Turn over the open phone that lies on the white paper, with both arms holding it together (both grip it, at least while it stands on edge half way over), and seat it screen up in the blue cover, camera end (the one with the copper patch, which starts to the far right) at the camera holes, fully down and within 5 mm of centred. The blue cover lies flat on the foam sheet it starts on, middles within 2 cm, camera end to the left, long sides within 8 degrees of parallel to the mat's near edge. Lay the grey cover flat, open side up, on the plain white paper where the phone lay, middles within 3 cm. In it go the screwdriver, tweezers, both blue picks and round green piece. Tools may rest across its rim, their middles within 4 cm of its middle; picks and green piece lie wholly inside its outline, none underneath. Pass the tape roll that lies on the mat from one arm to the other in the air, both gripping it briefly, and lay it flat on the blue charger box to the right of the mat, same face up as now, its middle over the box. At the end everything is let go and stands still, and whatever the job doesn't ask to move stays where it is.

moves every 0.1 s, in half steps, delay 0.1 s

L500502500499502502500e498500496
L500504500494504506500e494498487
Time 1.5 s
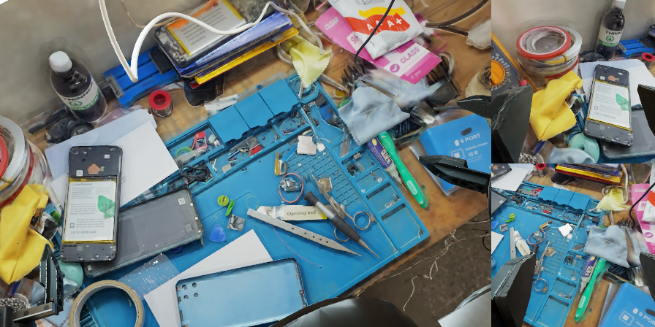C572 R550635303431556546559506580080e586629247 L434641268479534592596490526080e471651210

L502508501490512513500e486494473
L506512501486518520500e480488460
L510518503482524522500e475482448
L516520505482528522500e469474442
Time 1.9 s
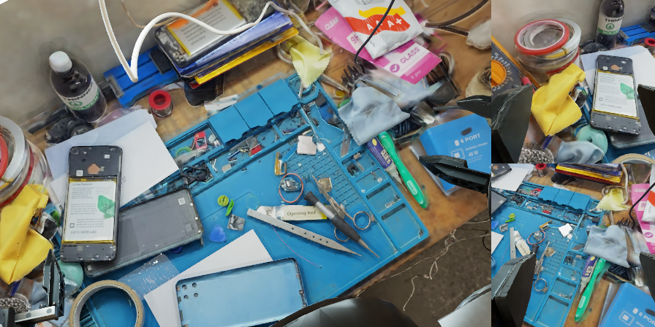C572 R550635303431556546559506580080e586629247 L434643268482539590598500519080e468649205

L521526503483532520500e466464436
L529530499484534516500e467456434
L531532495485532510500e464446435
L533530492487528502500e465438442
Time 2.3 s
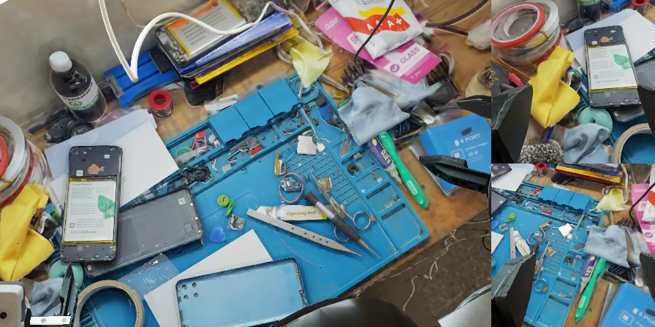C572 R550635303431556546559506580080e586629247 L438650266494550586599514499080e462643193

L530530488489522496500e465432449
L526528483490516489500e469430458
L519522483492510486500e470428468
L509518482494502483500e472430476
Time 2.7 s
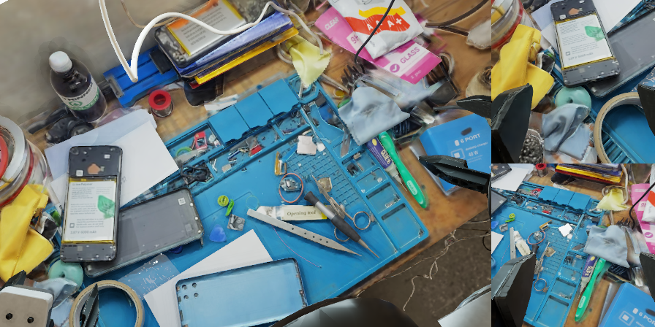C572 R550635303431556546559506580080e586629247 L443657263507560580598511483080e456631184

L501514482494494483500e477436484
L492508486498490485500e480442490
L489504491498488487500e483452497
L485500494498488492500e488464500
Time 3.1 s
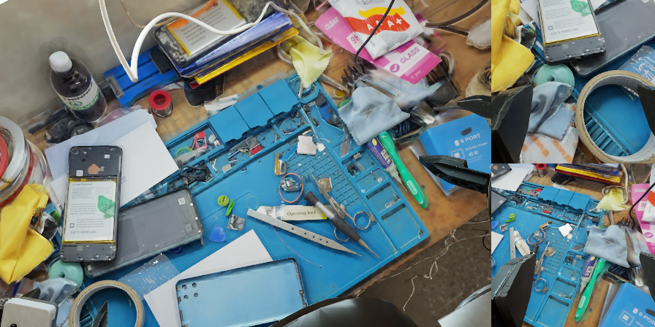C572 R550635303431556546559506580080e586629247 L445662258513564576599500484080e452620181

L485496498500490496500e493478500
L486492501503494499500e497490501
L486490503503496502500
L487488506
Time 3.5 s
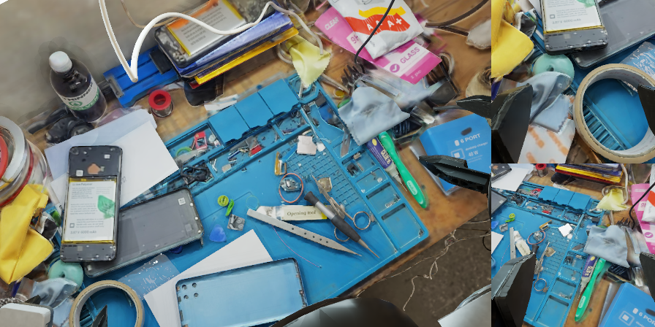C572 R550635303431556546559506580080e586629247 L445663257512565575599496487080e451616181

L488490504
L488490504
L488488504
L488490504
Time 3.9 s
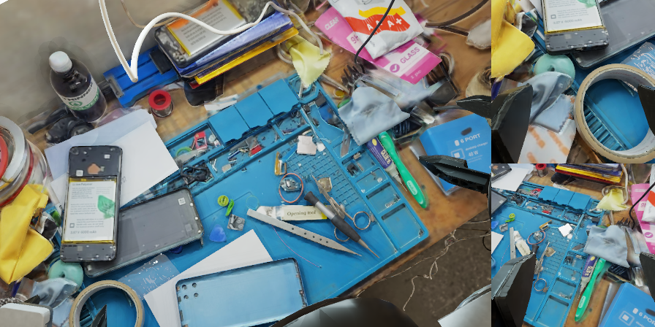C572 R550635303431556546559506580080e586629247 L445663257512565575599496488080e451616181

L493492503
L497498501
hold
hold
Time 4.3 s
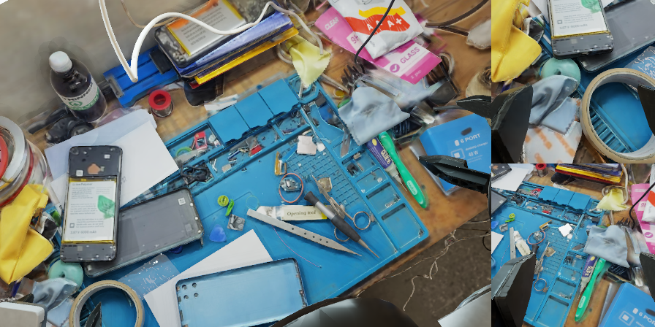C572 R550635303431556546559506580080e586629247 L443662258510564576599497489080e450615181

hold
L502512501500500500473
L503524502500500500473
L503544499500500500463
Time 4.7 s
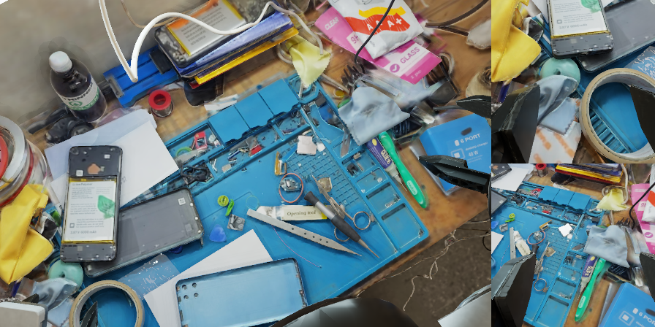C572 R550635303431556546559506580080e586629247 L444662258511564576599497489062e451616181

L501554498499500502476
Re507490492 L501548498499502502485
Re508488491 L504540498
R497498498 L505524496
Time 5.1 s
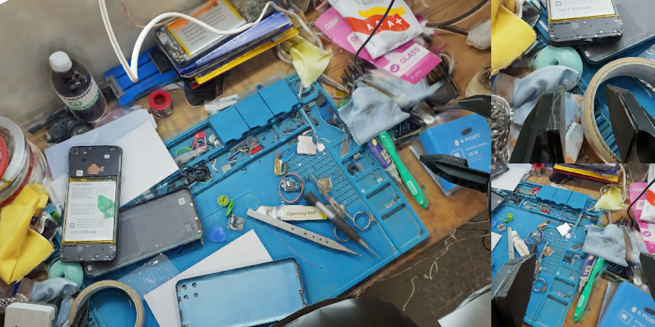C572 R550635303432557546560506580080e586629247 L443670258510564577599497490030e451621182

R497496501 L504512498
L503504499499502502471
L503504499500502500471
L503502499500502500486
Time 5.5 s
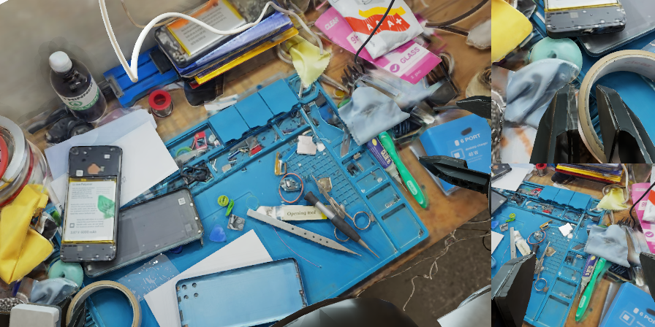C572 R550635303431556546559506580080e586628246 L444672258510564576599497490014e452622183

L503502499500502500489
L503502499499500502489
L503502499499500502489
hold
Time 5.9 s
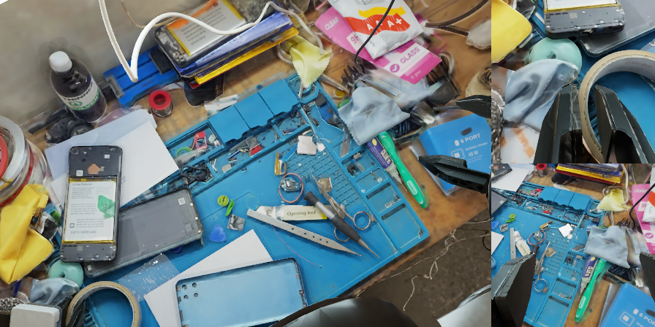C572 R550635303431556546559506581080e586628246 L444671258510564576599497489012e452622183

hold
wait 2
L500494500
L500488500
R486504501502496501500 L498468499
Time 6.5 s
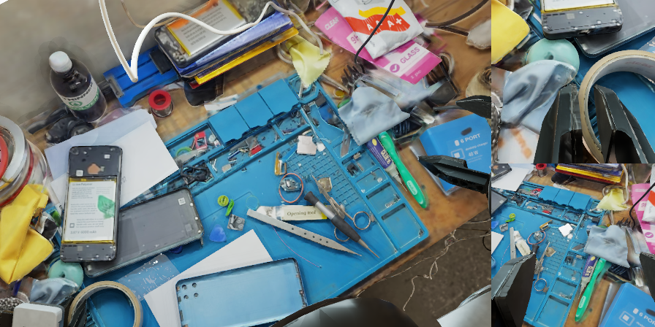C572 R550635303431556546559506581080e586628247 L444672258510564576599497489012e452622183

R471508501502492504500 L498450503
R436520502503484507486 L504440516505502499490
R411528501505478508486 L512444526505506499490
R395534500507472509482e476530525 L526460539504512498490
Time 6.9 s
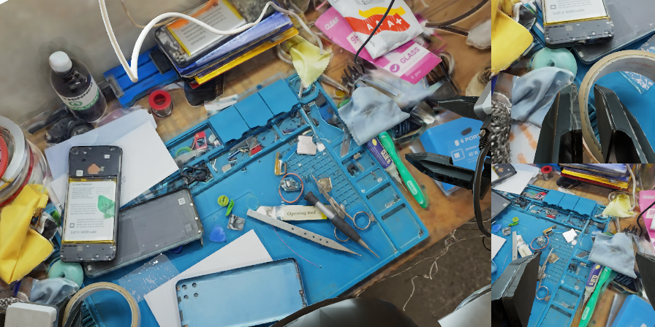C572 R544636304428554543555506583071e585630248 L445666258511566575599497488012e450618183

R391538500507472509489e474526524 L538474550503516499490
R391536500507470511485 L546488555501518498490
R389534499506470513490 L552504550498520496490
R393536497507472509485 L555506552498520496490
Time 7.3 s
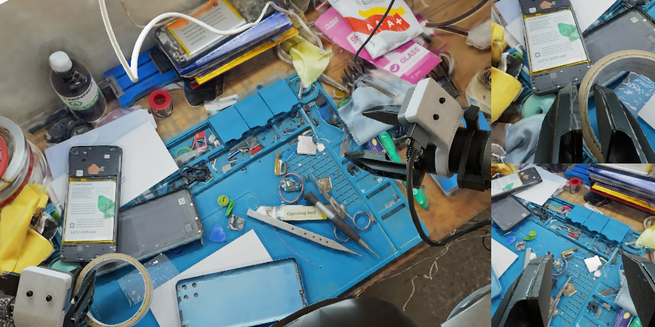C572 R525642305418548533540505591050e580635254 L451660267518563575597499477012e446619189

R388536492506470506490 L557510553497522498490
R390532469504464498491 L559512558493524500490
R392528450503460490500 L560512564495526501490
R399520428502458480500 L569506576497532501490
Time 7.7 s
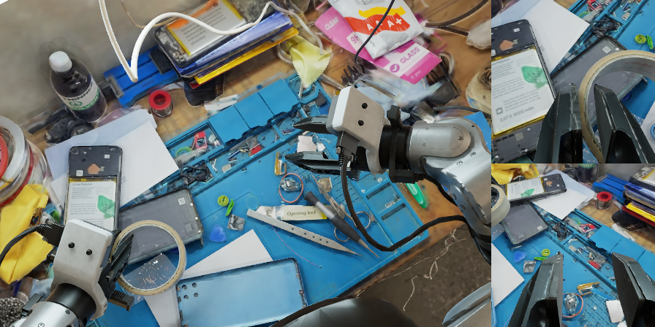C572 R507648303413545519523503597035e573639262 L462660279530562572593497463012e444626202

R406518416501458475500 L571510580495534501490
R415516412502458473500 L575508584495534501490
R424518417502460473500 L570506586496532502490
R444514434501470479500 L554504565498526503490
